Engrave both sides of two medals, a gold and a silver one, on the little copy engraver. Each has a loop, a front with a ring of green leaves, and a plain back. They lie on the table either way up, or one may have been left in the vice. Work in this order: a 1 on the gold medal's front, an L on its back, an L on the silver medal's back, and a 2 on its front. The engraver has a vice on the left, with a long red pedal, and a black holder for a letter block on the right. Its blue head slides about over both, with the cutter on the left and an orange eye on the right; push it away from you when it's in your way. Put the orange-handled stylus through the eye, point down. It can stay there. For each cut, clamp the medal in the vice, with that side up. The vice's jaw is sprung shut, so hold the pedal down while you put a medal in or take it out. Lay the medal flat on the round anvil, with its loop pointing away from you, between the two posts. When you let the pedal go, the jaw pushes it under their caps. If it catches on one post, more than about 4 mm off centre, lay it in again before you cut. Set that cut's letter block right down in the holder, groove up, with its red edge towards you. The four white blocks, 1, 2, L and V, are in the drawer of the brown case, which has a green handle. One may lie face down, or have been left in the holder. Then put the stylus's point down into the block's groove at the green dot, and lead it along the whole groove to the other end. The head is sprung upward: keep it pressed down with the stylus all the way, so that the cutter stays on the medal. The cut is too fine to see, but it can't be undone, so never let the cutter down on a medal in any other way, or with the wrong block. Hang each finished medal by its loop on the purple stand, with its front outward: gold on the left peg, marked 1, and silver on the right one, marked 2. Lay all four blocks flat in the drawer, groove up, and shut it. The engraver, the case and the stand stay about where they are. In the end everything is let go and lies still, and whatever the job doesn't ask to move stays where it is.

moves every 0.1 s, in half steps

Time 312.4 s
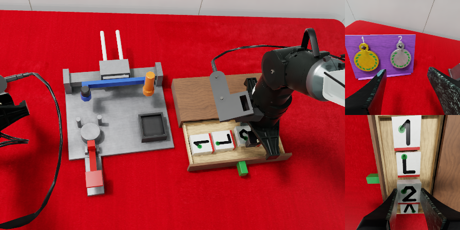C560 R561664330500600500483500599039 L431649334467544584592497538073

R500518500 L505504492
R500524500 L503504494
R500526500 L503504494
R500518500 L502504496
R500508500 L502504498
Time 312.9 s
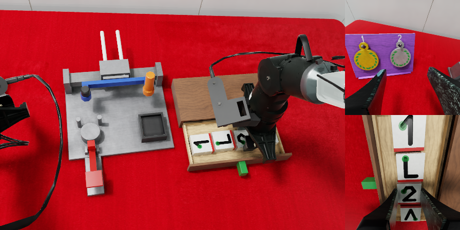C560 R561668330500600500483500599039 L431649334467544584593497538073

hold
hold
R500502500500502500514
R500502500500502500514
R500500500500502500509
